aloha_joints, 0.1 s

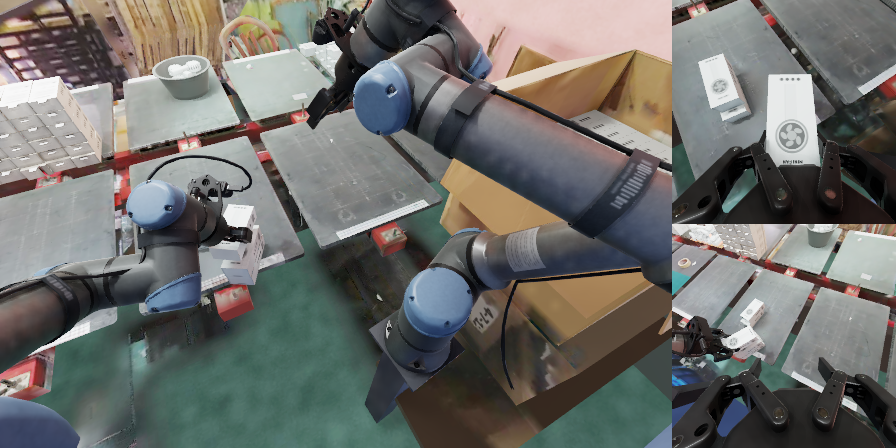R joints -74 -56 -118 -64 96 -2, 393 -301 393, 48 24 -84, 34 -94 -7, 87. L joints -112 -90 -132 -21 83 14, 407 -34 149, 38 -28 -88, -61 -79 -1, 68. Camera -121 -2 753, 54 -34 -77, -54 -84 0
[-1.948, -1.569, -2.296, -0.367, 1.443, 0.243, 0.77, -1.290, -0.983, -2.057, -1.111, 1.671, -0.030, 1.00]

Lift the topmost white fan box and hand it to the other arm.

[-1.886, -1.504, -2.142, -0.697, 1.393, 0.528, 0.32, -1.332, -1.085, -2.112, -0.914, 1.927, -0.326, 1.00]
